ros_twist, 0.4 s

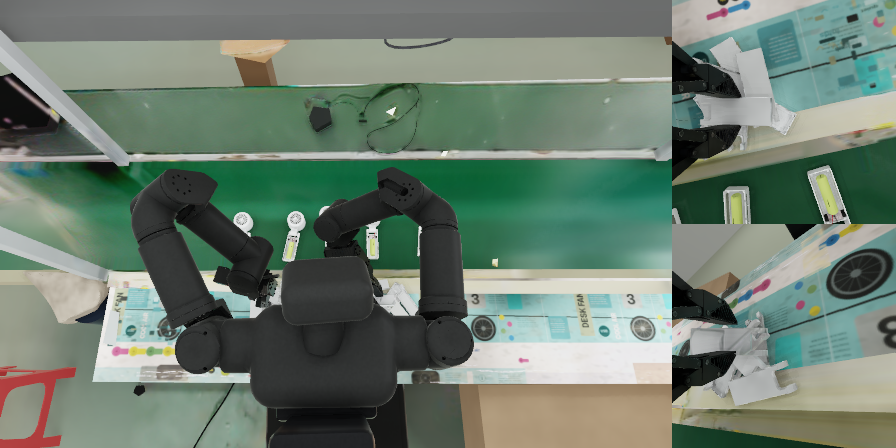R 152 -144 68, -43 -44 -79, 90 -26 -35, 36. L 166 197 49, 0 1 -100, 97 -24 -1, 37. Camera -36 -31 1323, 33 1 -94, 0 -100 -1

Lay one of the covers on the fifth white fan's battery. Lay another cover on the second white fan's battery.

right_twist: {linear: {x: 0.010, y: 0.010, z: 0.042}, angular: {x: 0.00, y: 0.00, z: 0.00}}
right_gripper: {position: 0.027}
left_twist: {linear: {x: -0.001, y: 0.001, z: 0.041}, angular: {x: 0.00, y: 0.00, z: 0.00}}
left_gripper: {position: 0.027}
